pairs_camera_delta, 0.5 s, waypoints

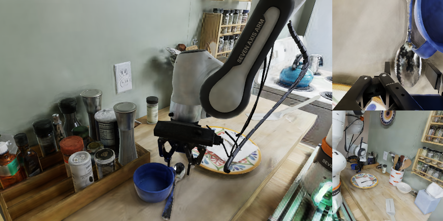R 38 176 632, -8 94 34, -96 -16 22, 56. Camera 463, 4 -89 -46

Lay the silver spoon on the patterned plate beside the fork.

position x=-1 y=-1 z=-1 rotation rx=+0.0 ry=-0.1 rz=+0.0 grip=-1
